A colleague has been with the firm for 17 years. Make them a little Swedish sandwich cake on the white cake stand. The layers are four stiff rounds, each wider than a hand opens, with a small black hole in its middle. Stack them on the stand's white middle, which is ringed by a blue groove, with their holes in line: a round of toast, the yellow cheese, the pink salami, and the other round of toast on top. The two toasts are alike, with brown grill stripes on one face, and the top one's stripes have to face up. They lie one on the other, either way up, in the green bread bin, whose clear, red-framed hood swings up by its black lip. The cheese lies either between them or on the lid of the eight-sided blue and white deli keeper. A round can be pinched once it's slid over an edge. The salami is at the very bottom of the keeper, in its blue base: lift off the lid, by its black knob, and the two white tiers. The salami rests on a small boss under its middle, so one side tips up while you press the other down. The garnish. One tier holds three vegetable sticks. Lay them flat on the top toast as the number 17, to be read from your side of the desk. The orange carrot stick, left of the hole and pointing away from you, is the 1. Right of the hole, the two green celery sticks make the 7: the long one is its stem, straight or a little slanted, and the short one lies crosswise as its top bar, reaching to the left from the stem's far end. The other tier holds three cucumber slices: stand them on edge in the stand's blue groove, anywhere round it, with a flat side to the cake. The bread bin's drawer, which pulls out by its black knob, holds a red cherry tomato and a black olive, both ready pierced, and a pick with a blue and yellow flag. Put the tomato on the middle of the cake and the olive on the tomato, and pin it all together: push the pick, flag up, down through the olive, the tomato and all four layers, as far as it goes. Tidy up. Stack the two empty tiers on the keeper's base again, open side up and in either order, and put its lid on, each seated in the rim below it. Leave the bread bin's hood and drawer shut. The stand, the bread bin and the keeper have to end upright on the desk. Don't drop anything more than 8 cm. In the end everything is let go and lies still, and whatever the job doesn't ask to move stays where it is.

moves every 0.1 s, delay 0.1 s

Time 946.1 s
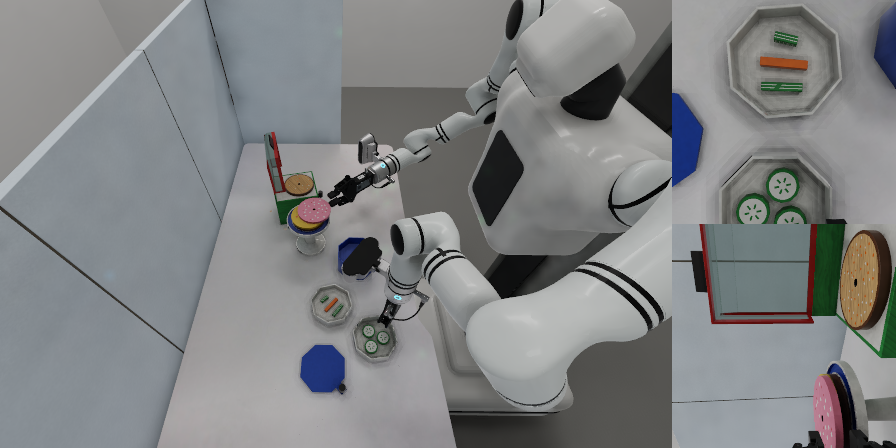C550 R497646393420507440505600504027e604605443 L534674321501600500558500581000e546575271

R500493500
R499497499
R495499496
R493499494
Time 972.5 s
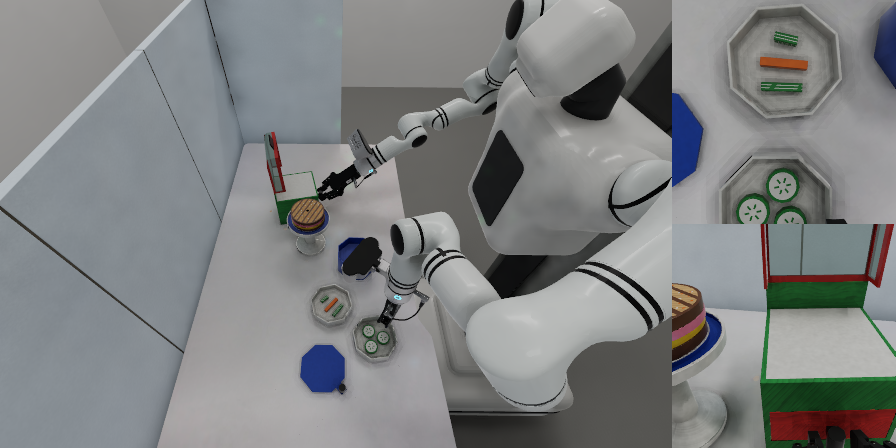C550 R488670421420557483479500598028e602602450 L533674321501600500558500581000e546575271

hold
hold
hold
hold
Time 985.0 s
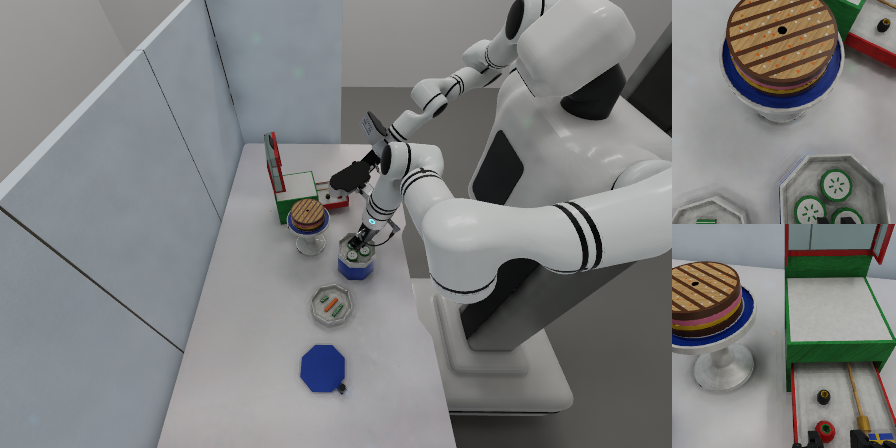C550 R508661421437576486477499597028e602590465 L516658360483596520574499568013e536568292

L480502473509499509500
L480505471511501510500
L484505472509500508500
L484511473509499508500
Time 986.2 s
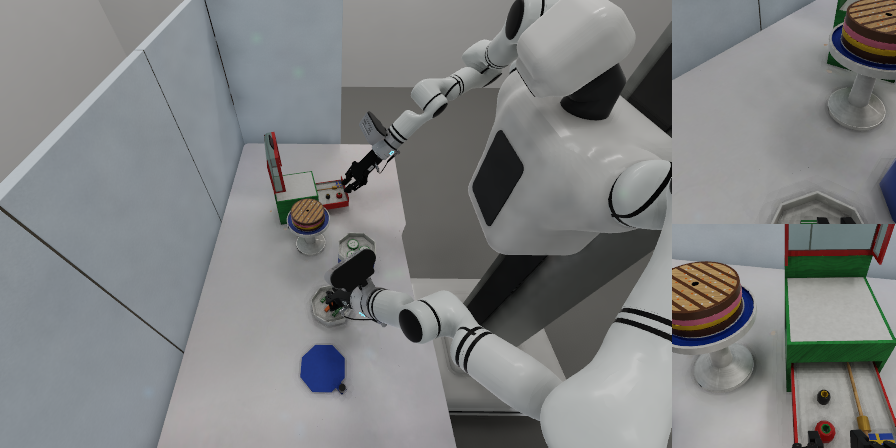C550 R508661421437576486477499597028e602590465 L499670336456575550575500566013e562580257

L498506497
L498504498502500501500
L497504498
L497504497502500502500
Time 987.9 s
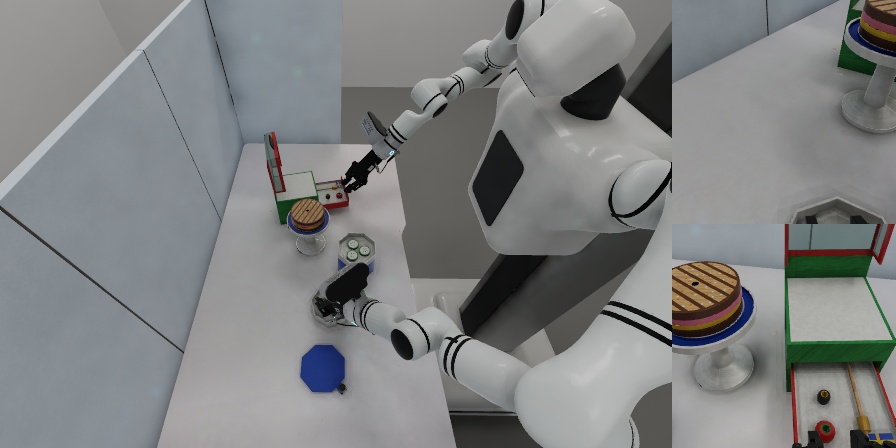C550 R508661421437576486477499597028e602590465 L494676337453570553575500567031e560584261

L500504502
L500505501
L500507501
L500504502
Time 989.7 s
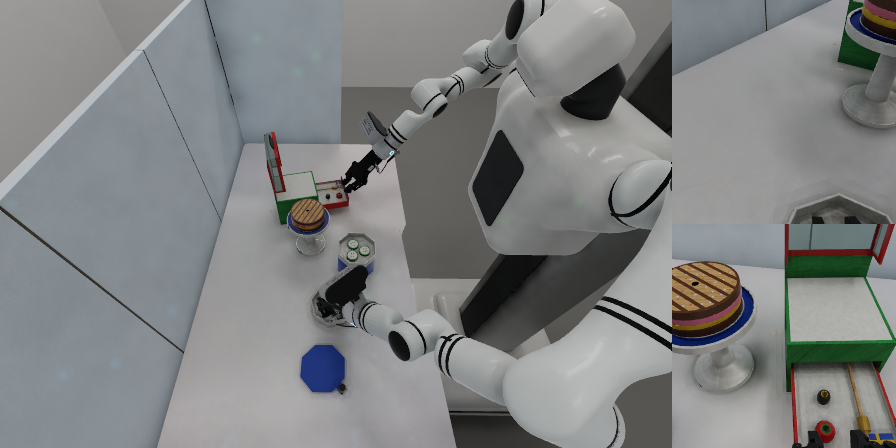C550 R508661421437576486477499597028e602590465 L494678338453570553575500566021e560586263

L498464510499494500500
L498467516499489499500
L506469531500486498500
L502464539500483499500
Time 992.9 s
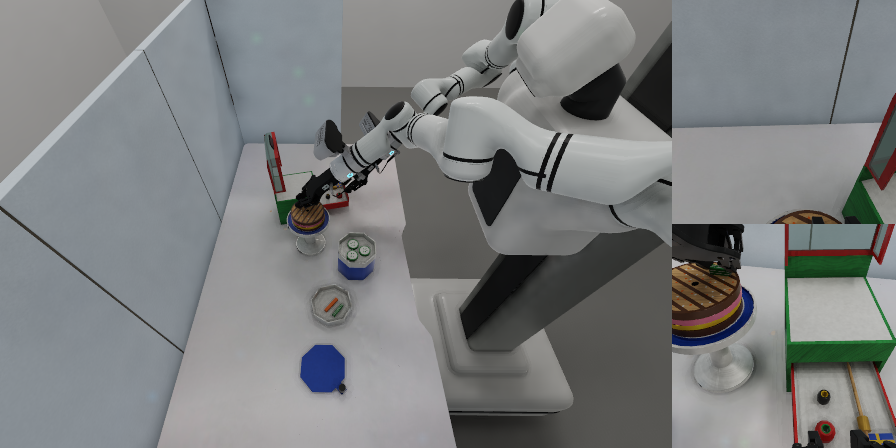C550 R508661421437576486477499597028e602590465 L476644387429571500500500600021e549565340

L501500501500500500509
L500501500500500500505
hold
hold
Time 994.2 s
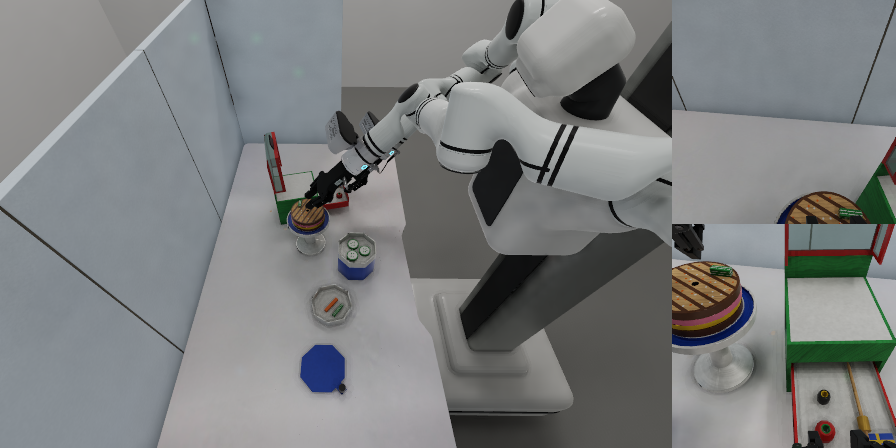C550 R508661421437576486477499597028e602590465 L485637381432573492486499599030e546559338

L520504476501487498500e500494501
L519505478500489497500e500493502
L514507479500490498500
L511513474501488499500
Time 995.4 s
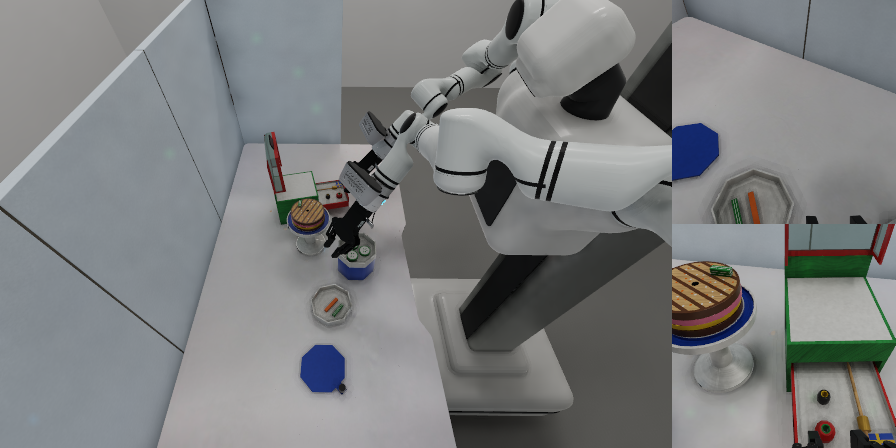C550 R508661421437576486477499597028e602590465 L499654353447578467444498583030e545566334

L508524474501489497500
L507524473501489498500
L508524477501490498500
L505515484500494499500
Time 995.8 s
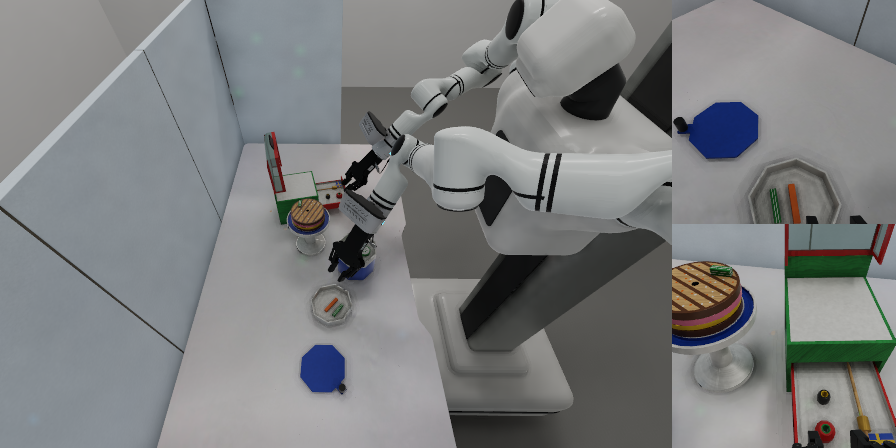C550 R508661421437576486477499597028e602590465 L502664343455580460432498573030e545571331

L504512488500495499500
L504512488501495499500
L504512487501495499500
L503509490500496499500
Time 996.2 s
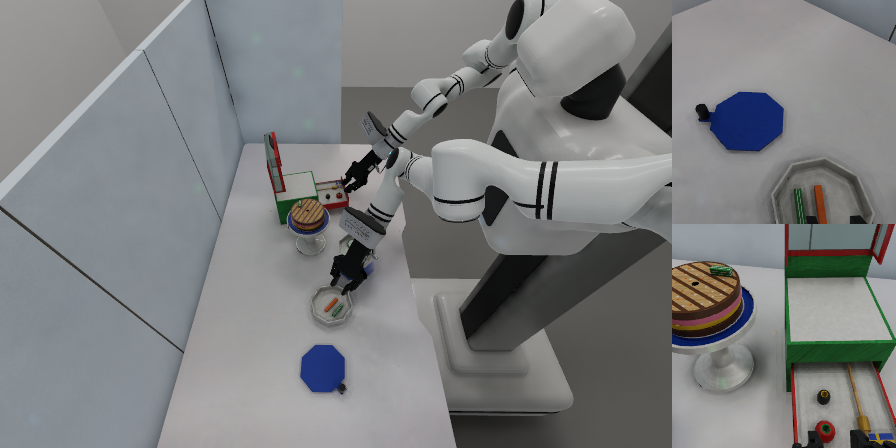C550 R508661421437576486477499597028e602590465 L504669337460581457426499567030e545574329

L500506492500497500500
L502506494500498499500e502508495
L502505495e502508495
L502505493500498500500
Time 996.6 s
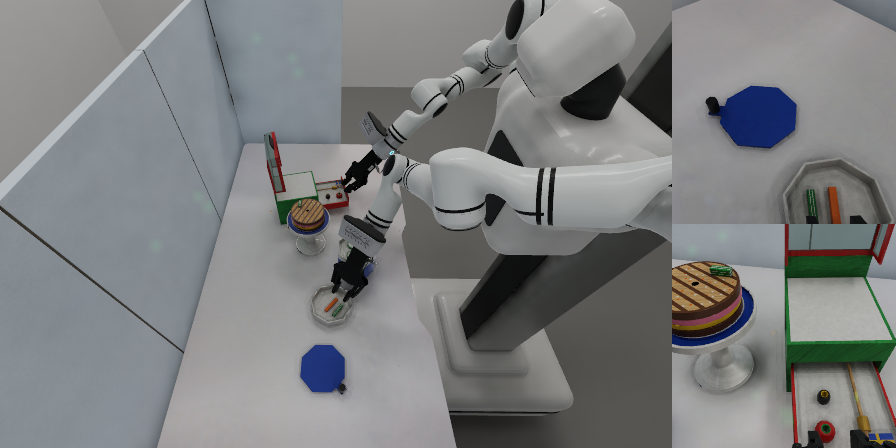C550 R508661421437576486477499597028e602590465 L505672334462582456423499564030e546577327

L502505495500497500500
L501504495
L501503497
L501502498
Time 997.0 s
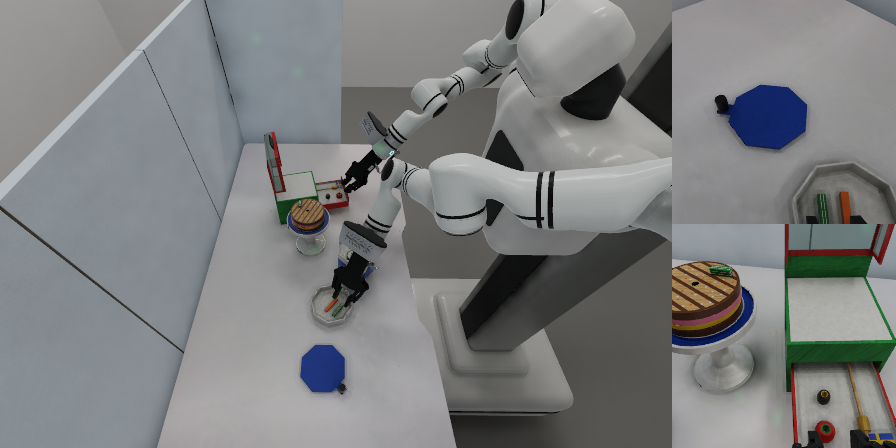C550 R508661421437576486477499597028e602590465 L506673332464582455421500562030e546578326

hold
hold
L498499500
L498499500
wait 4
L496503496500499499488
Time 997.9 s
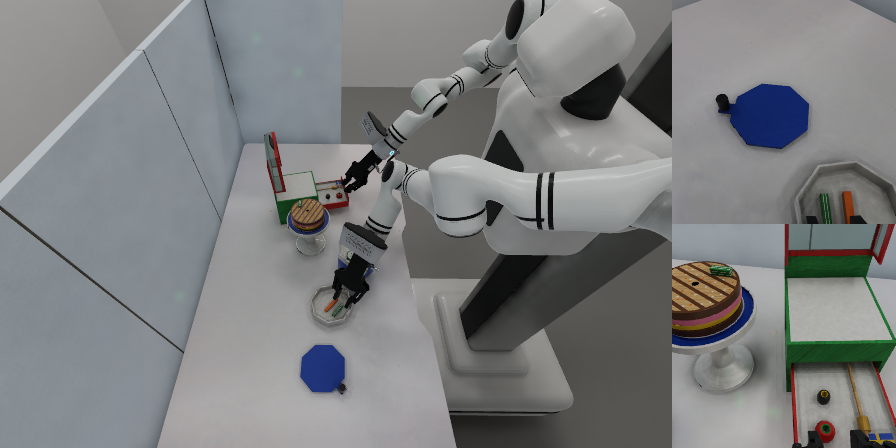C550 R508661421437576486477499597028e602590465 L506674332464582455421500562030e546579326

L493506492500499499488
L494507491500499499492
L496505493
L497505495
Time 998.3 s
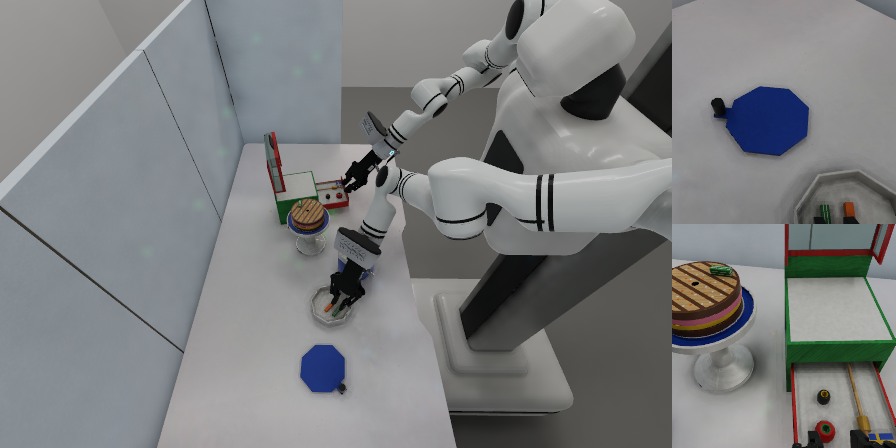C550 R508661421437576486477499597028e602590465 L503676329465582455421500562018e546579325

L499507497
L501506499
L503506501
L501507501
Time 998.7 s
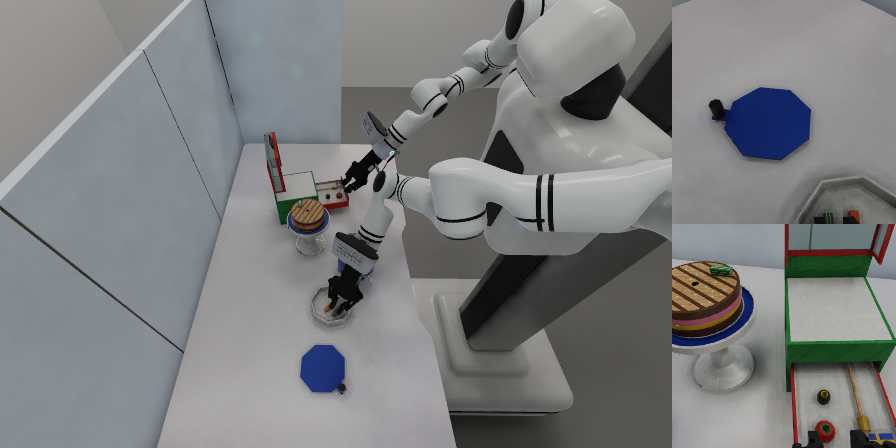C550 R508661421437576486477499597028e602590465 L502678328465582454421501562018e547579326

L502508502
L502504503
L502502503
L501501502e501505496
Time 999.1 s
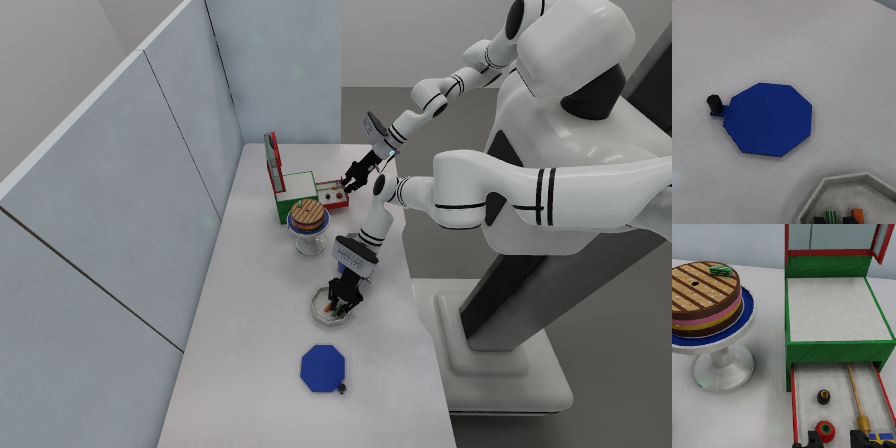C550 R508661421437576486477499597028e602590465 L502679328465582455421500562018e546577328

L501501502e501507495
Le501507494
Le501507494
L501501500500500500483
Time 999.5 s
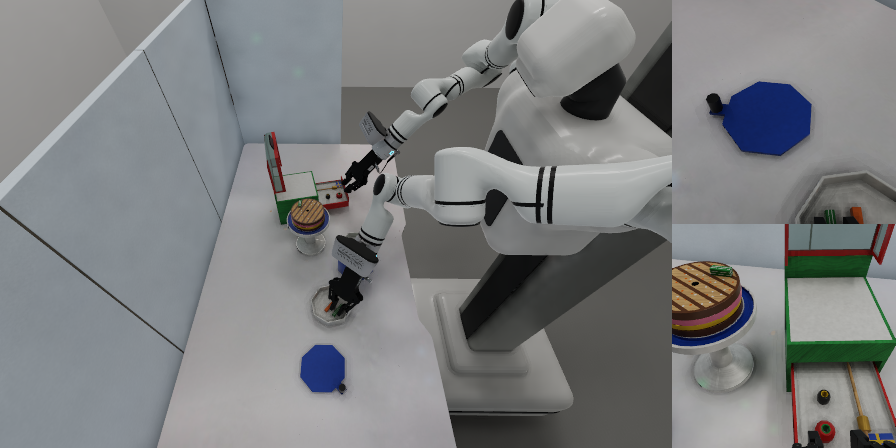C550 R508661421437576486477499597028e602590465 L502680328465582455421500562018e546577328

L501500500500500500483
L501500500500500500493
L500500500500500500495
L500500500500500500495
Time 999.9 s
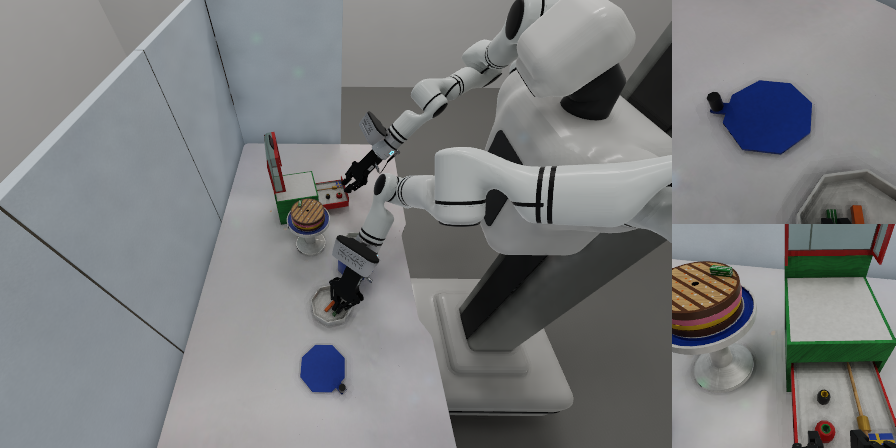C550 R508661421437576486477499597028e602590465 L503680328465582455421500562007e546576328

L500500500500500500494
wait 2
L500486500
L499472501
L492466508500504501494
L489469516500508501494e492489493
L487469531500513501494e496493498
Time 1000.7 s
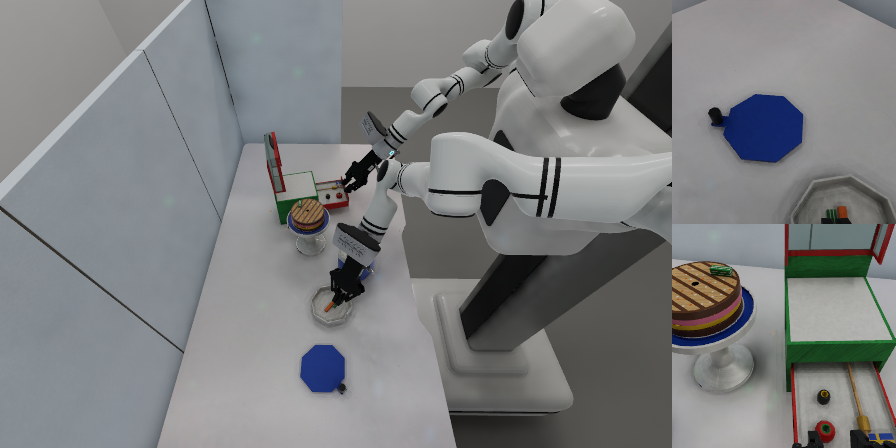C550 R508661421437576486477499597028e602590465 L503670332463583458424500565007e542569327

L483467536499517501494
L483465545500519501494
L483463546500519501494
L484464546500519501494
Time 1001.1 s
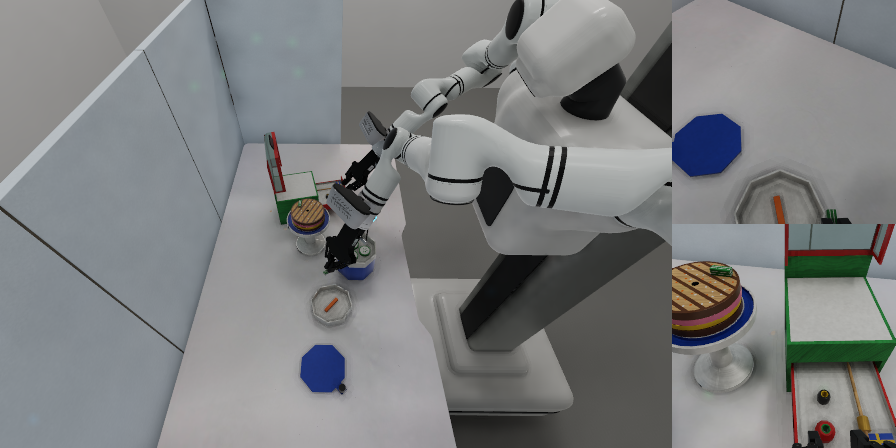C550 R508661421437576486477499597028e602590465 L497657347454583467443501582007e541564329

L484465546501519501494e500483507
L486471540501517501494e500487505
L487477531500514501494
L489481530501512501494
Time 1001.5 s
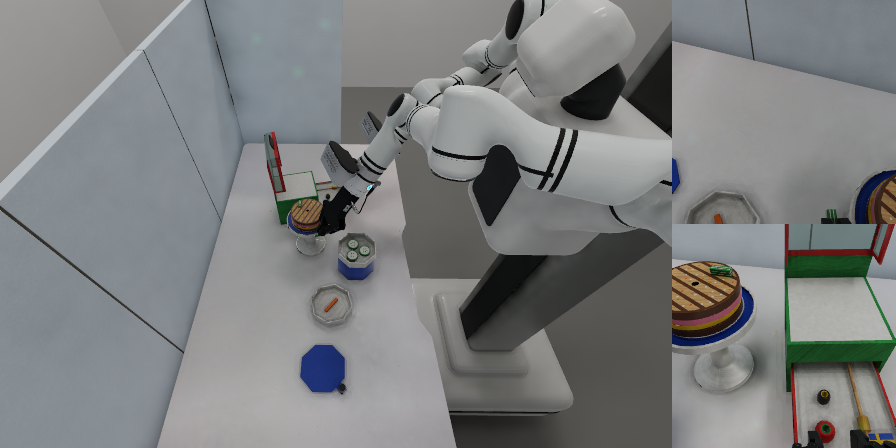C550 R508661421437576486477499597028e602590465 L491645365447582481467501594007e542557332

L489485532501513501494
L489490534501515500494
L492494526501511500494
L494498523501510500494
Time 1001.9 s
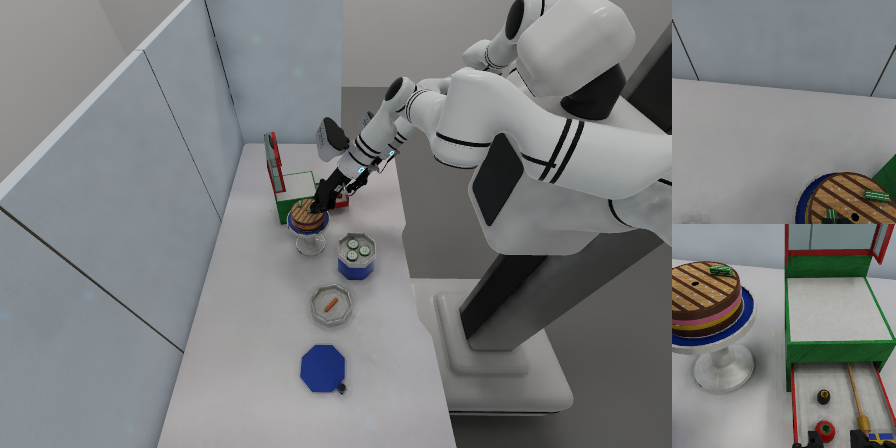C550 R508661421437576486477499597028e602590465 L487639377444582492486500599007e543554335

L494500523501511500494
L495500521501510500494
L496500517500508500494
L497502514500506500494
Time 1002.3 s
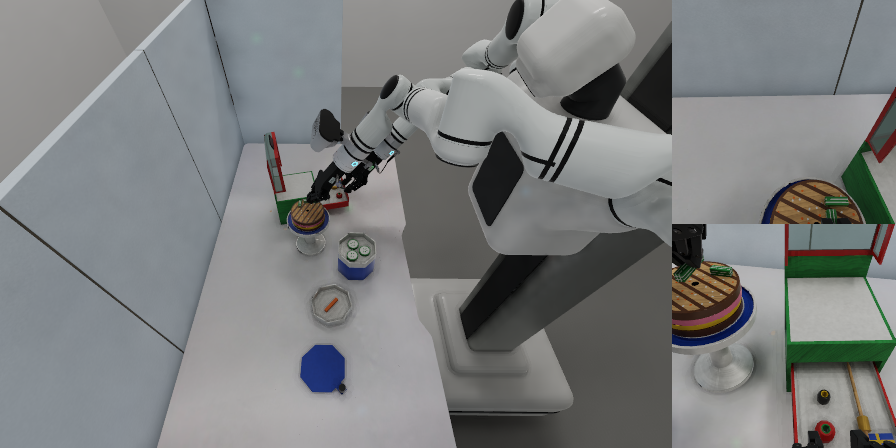C550 R508661421437576486477499597028e602590465 L484639385443582501501500600007e544555336

L499504511501505500494
L500504507501503500494
L499505503
L499506501
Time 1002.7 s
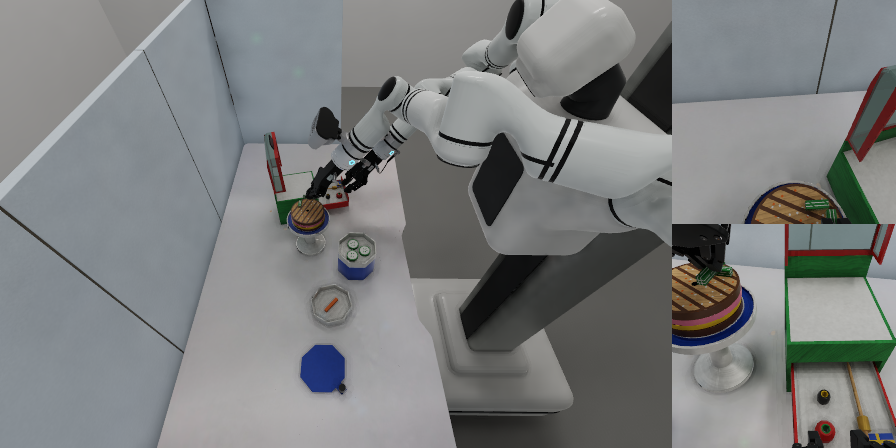C550 R508661421437576486477499597028e602590465 L483640389443582505506499600007e544556337

L500507501
L500508500
L500508500e503500503
L501506500e502498503
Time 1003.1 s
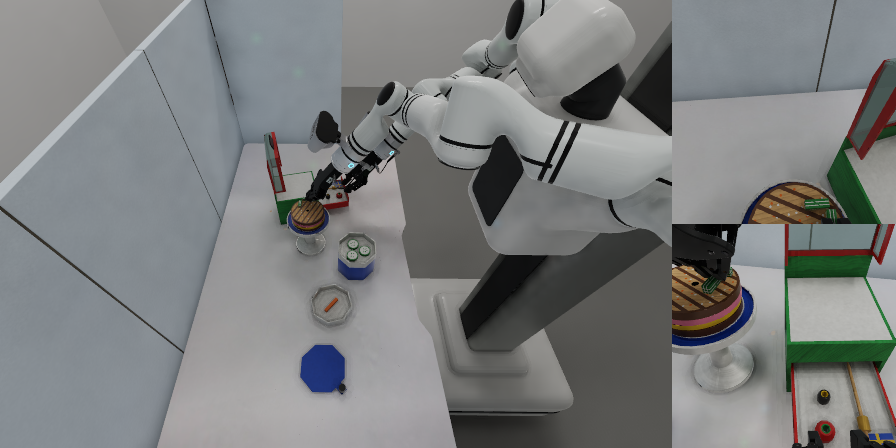C550 R508661421437576486477499597028e602590465 L483643389443582504507499600007e545557338

L501501503
hold
hold
hold
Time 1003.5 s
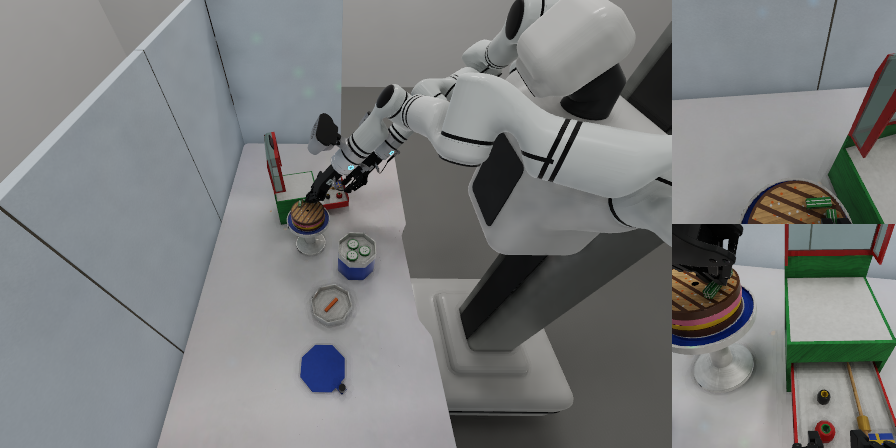C550 R508661421437576486477499597028e602590465 L483644389443582504506499600007e546557339

hold
L500500500500501500514
L500500500500501500512
L499500499500500500509
hold
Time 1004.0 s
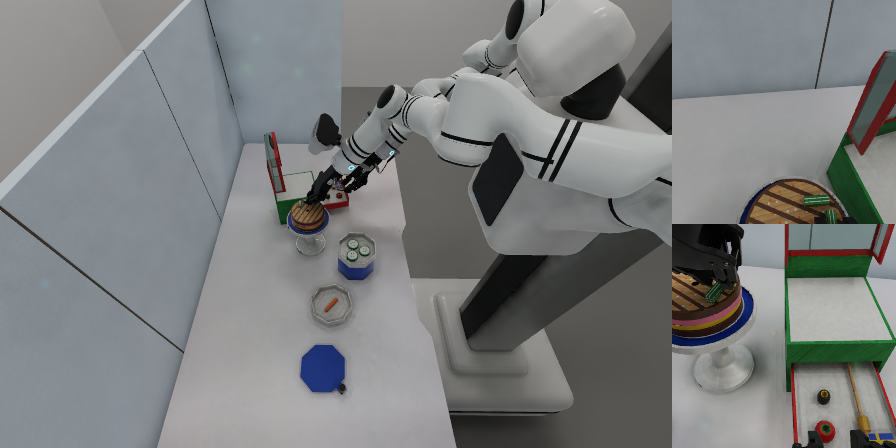C550 R508661421437576486477499597028e602590465 L483644390443582505507499600017e546557338

hold
hold
L501488499
L501477499
L502479495500496500500
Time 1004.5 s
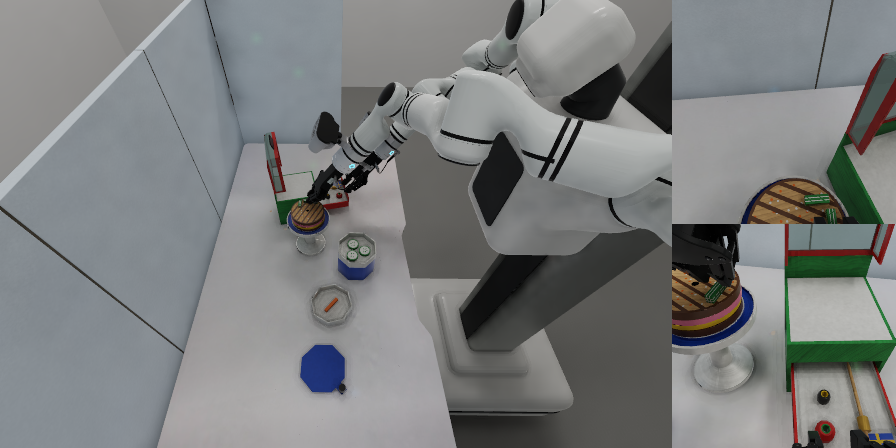C550 R508661421437576486477499597028e602590465 L484641389443582505508499600018e545555338

L506489490500493500500
L517500483500490499500
L522505476500487499500
L518506477500489499500
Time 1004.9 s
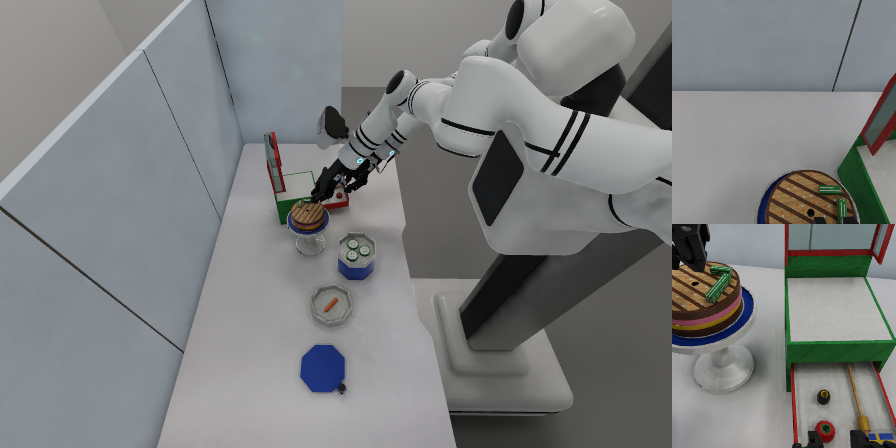C550 R508661421437576486477499597028e602590465 L488638384444583499495498600018e544552337

L515510476500488499500
L514513472500486499500
L515513475499488498500
L511517475499489498500
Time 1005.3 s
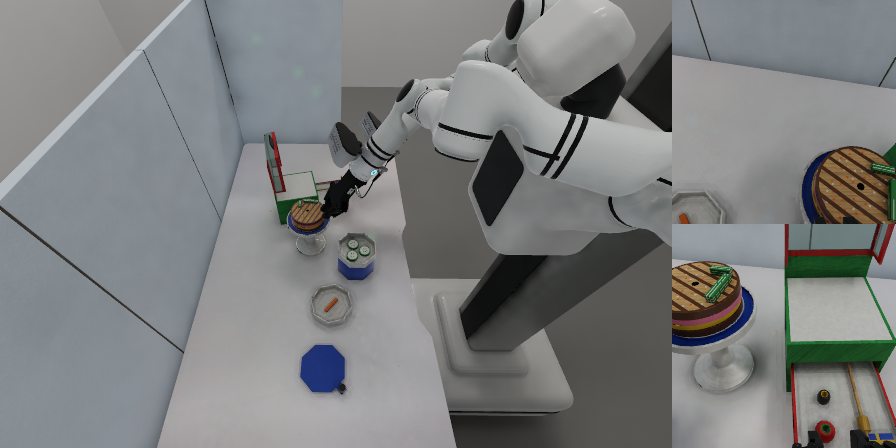C550 R508661421437576486477499597028e602590465 L495642374446584489477498597018e543553335

L508521472500488499500
L508524470500487498500
L505515482500492499500
L503515482500492499500
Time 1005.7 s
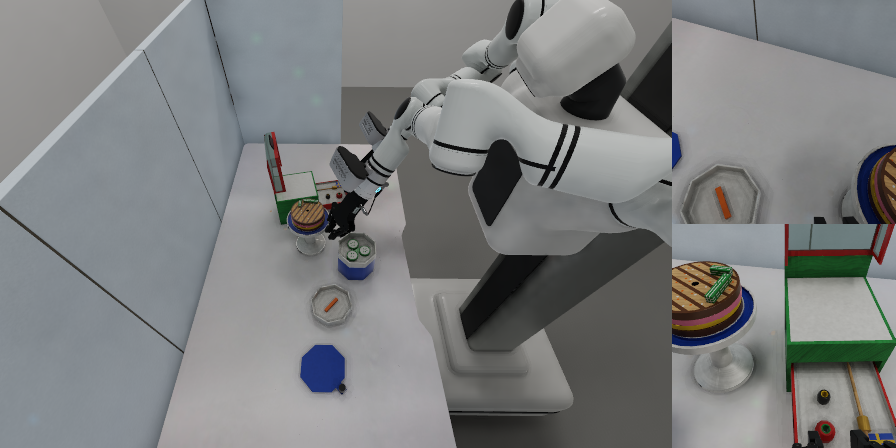C550 R508661421437576486477499597028e602590465 L498650364450585481461498592018e542557333

L504520476500490499500
L505525471500488498500
L504517481500492499500
L503517481500491499500e500518491
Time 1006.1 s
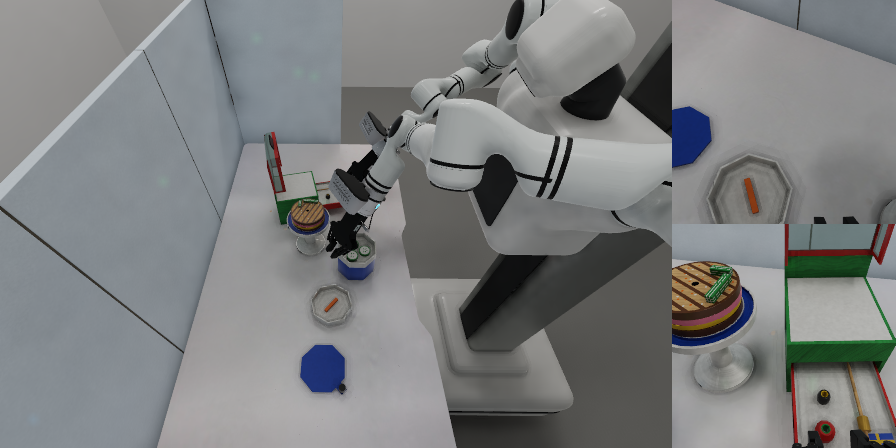C550 R508661421437576486477499597028e602590465 L499657355455585474448499586018e541562330

L503521476500489499500e501522489
L505525470500488498500
L504518480500492498500
L503514484500493499500
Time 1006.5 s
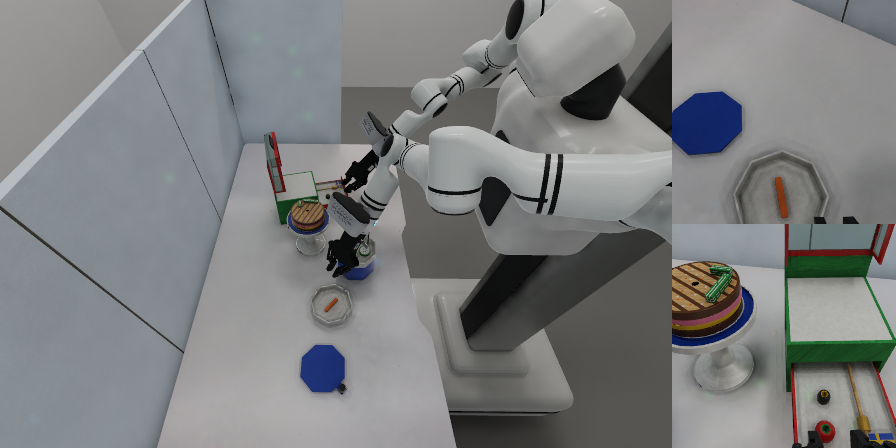C550 R508661421437576486477499597028e602590465 L500665345460586468437499578018e542568327

L503514486500493499500
L503513486500494499500
L503510489501495499500
L502508491501496500500
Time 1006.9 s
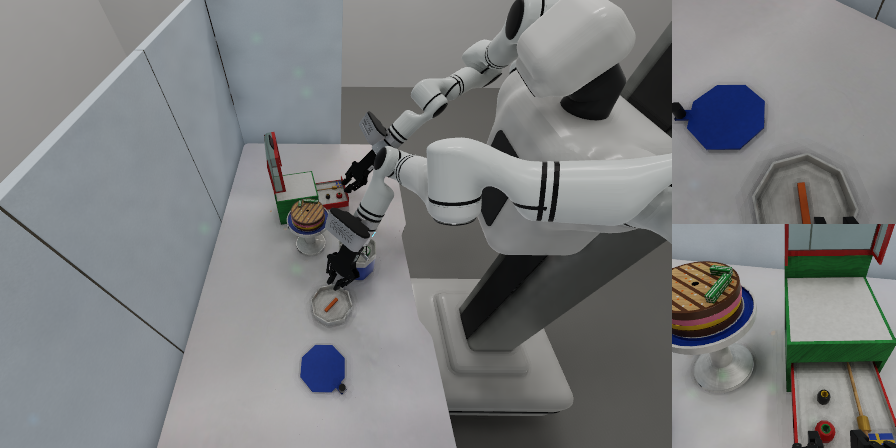C550 R508661421437576486477499597028e602590465 L501670340464587465430500572018e542571325

L500506492500496500500e503510496
L501505494e503510497
L502506493499498500500
L502505495500497500500
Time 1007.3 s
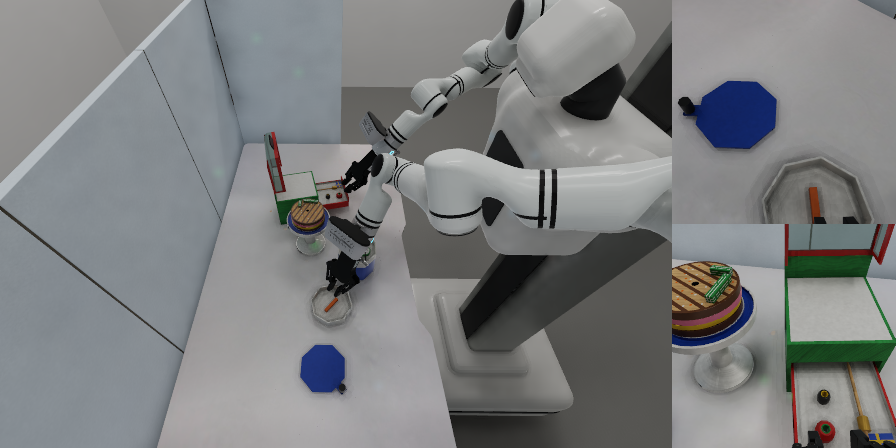C550 R508661421437576486477499597028e602590465 L501672337466587464427500569018e543574323

L502505495
L502505496500498499500
L501503498
hold
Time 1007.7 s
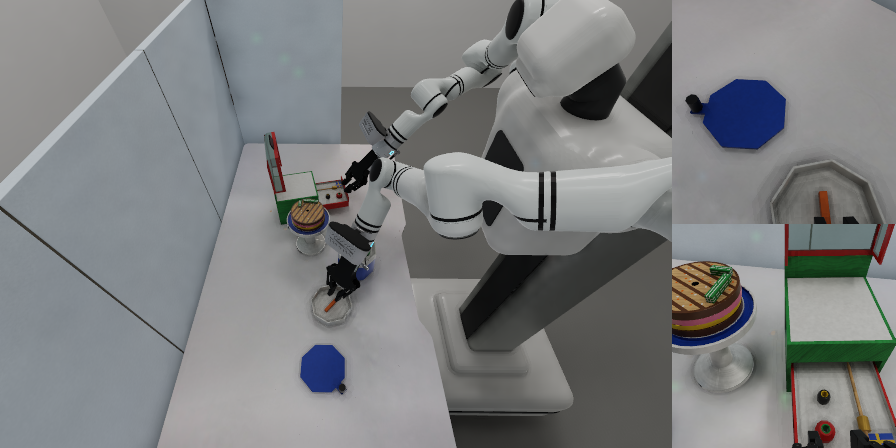C550 R508661421437576486477499597028e602590465 L501674335467587462425500566018e543575323

L502501502
L501501502
hold
hold
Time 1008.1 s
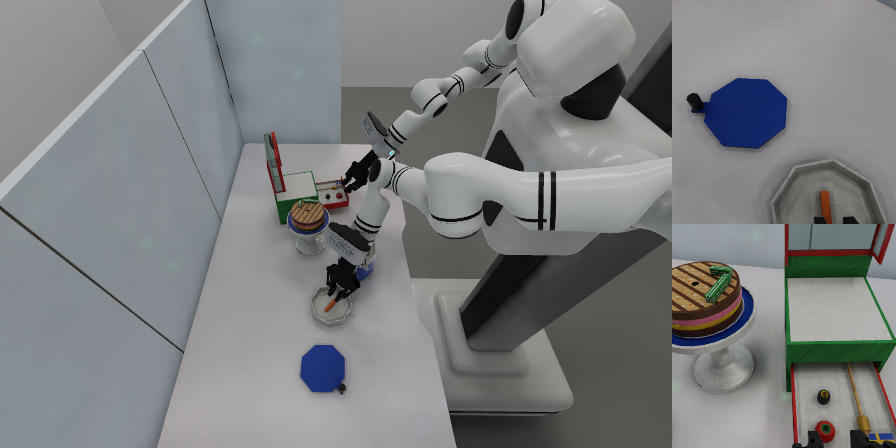C550 R508661421437576486477499597028e602590465 L501674335467587462425500566018e543576323

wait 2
L497503496
L494506493
L493507490
L494504493
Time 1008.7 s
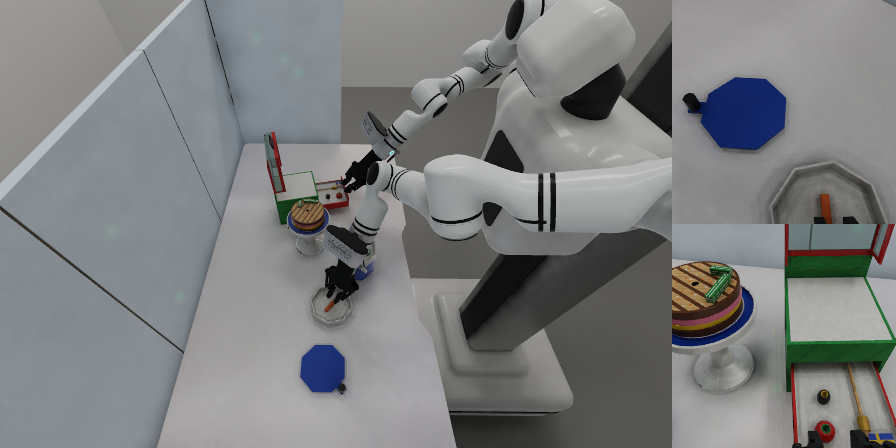C550 R508661421437576486477499597028e602590465 L500675334467587463425500566018e543576323

L497505495
L498506497
L499506498
L500506499
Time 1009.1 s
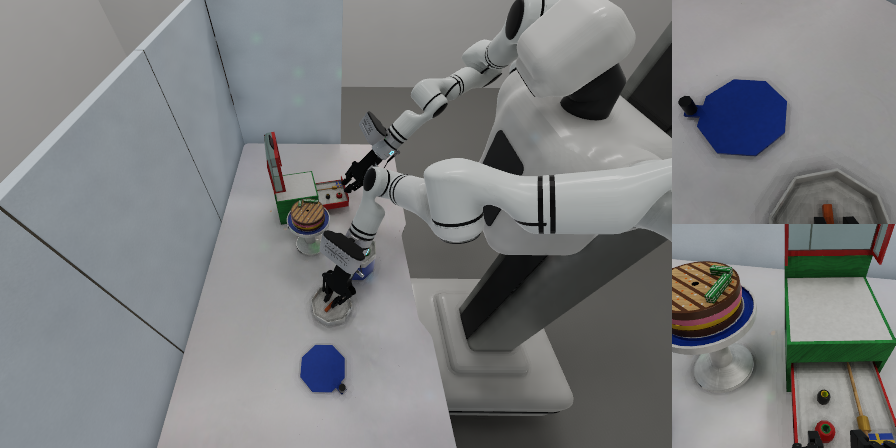C550 R508661421437576486477499597028e602590465 L499677332467587463425500566018e544577322

L500506499
L500507499
L500504499
L501502499
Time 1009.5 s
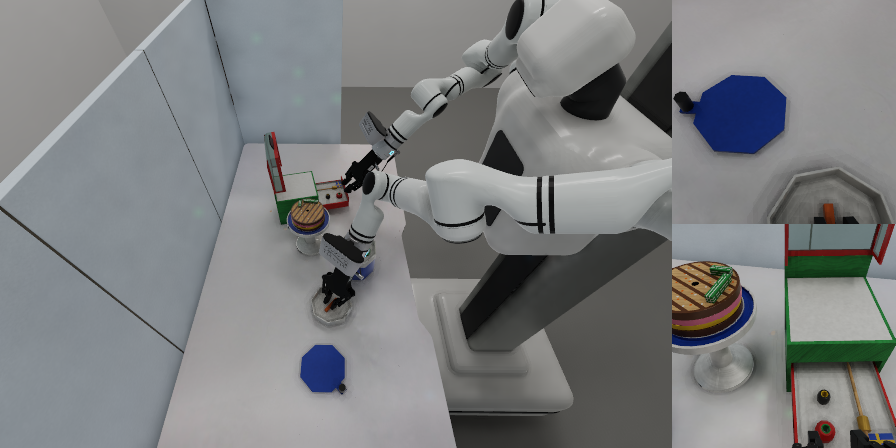C550 R508661421437576486477499597028e602590465 L498680332467587463425500566018e545579324

hold
hold
L500500499500499500483
L500500499500499500483
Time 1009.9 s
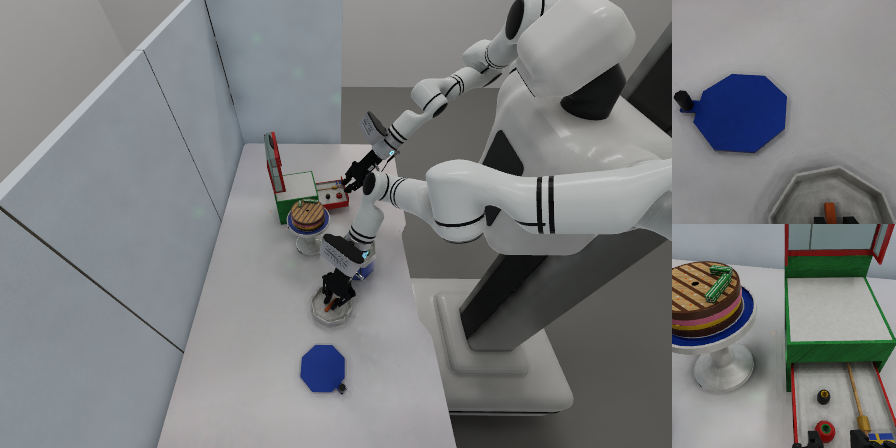C550 R508661421437576486477499597028e602590465 L499680332468587463425500566013e545579324

L500500499500500500493
L500500500500500500494
L499500499500500500494
L499500499500500500494
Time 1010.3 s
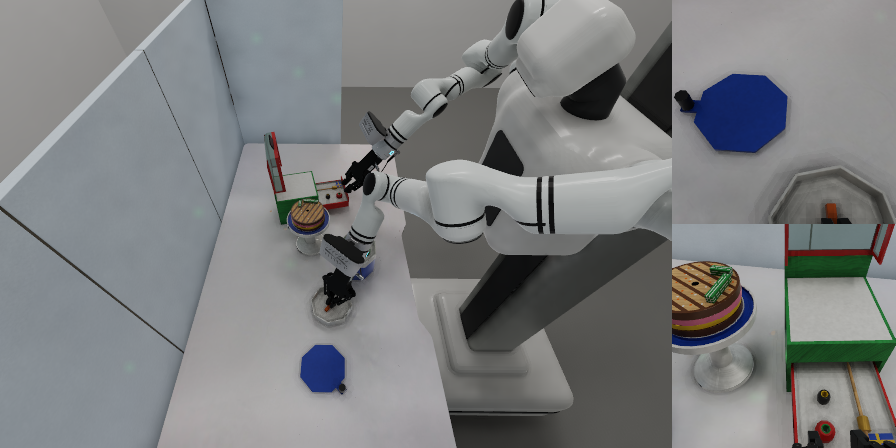C550 R508661421437576486477499597028e602590465 L499680332468587463425500566007e545579324

hold
hold
L500485501
L500471501
L492464507500504501494
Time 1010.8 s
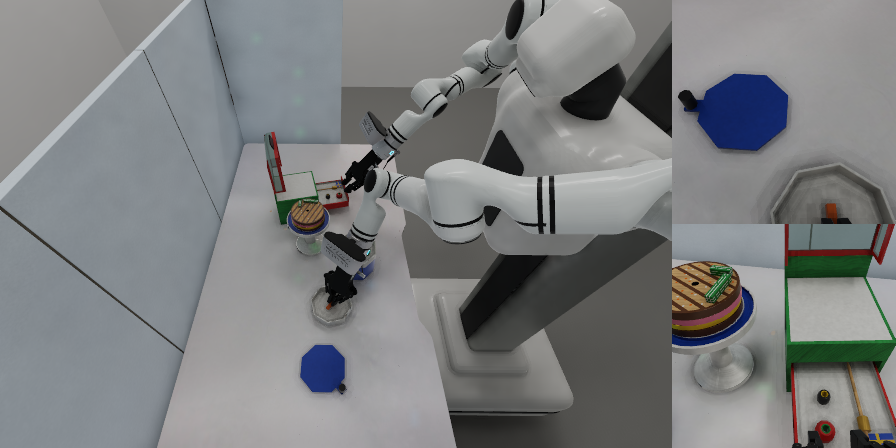C550 R508661421437576486477499597028e602590465 L500677333468587463425501566007e544577322

L489465514500509502494
L487464527500514501494
L485461534500517501494
L483458537500518501494
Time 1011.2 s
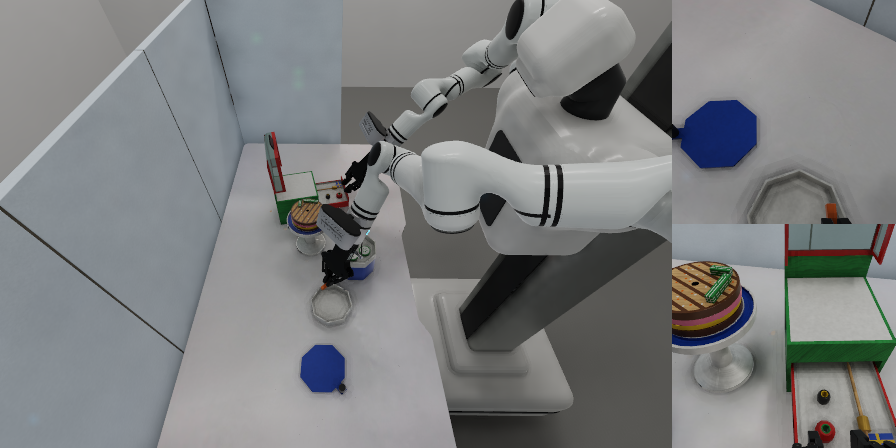C550 R508661421437576486477499597028e602590465 L496663341462587469436500577007e539568321

L484458536500519501494
L484459536500518502494
L485461537500518501494
L486471537500518501494
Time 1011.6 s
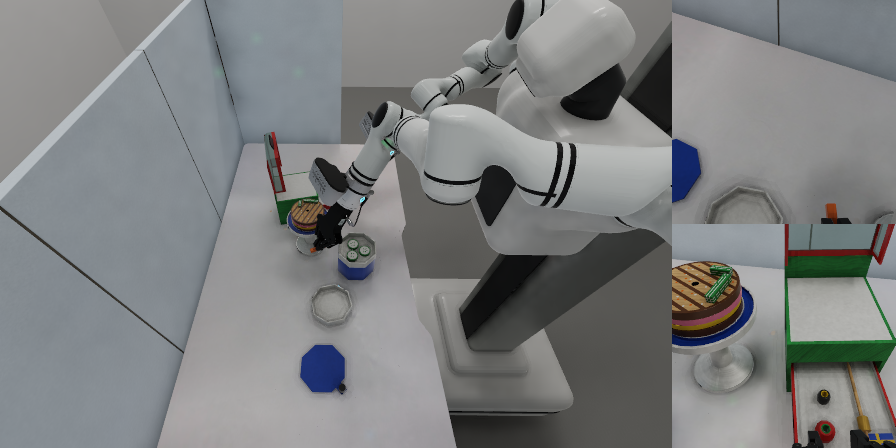C550 R508661421437576486477499597028e602590465 L490647356455587480460500592007e538558324

L486481532501516501494
L492491520501510500494
L493495517501509501494
L493498519500510500494
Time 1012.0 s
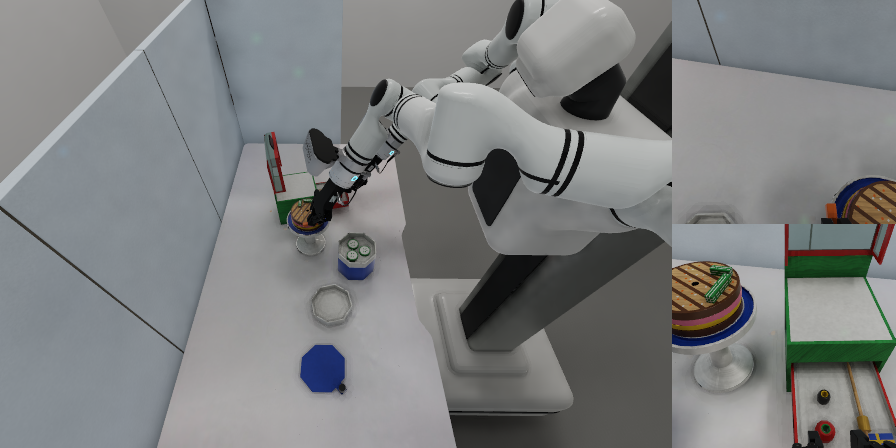C550 R508661421437576486477499597028e602590465 L486640367452587491480500598007e538554326

L493499518500510500494
L497500513500507500494
L499503510500505500494
L498504509501504500494
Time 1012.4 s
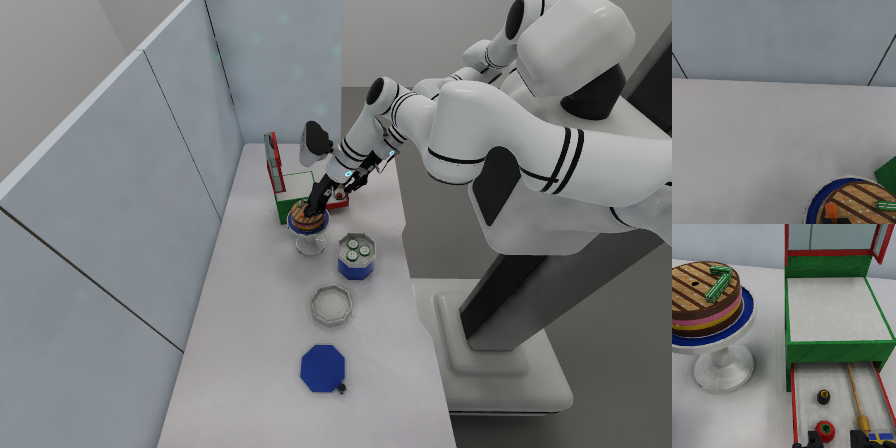C550 R508661421437576486477499597028e602590465 L483640373451587496493500600007e538554327

L499503507501503500494
L499504502
L500506501
L500508500
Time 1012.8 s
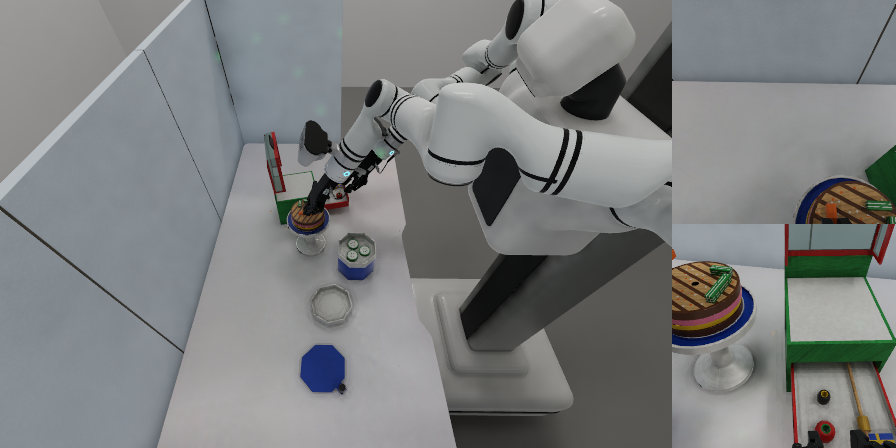C550 R508661421437576486477499597028e602590465 L483641376450587499496499600007e539555328

L500508500
L500508500
L500505500
L500503500
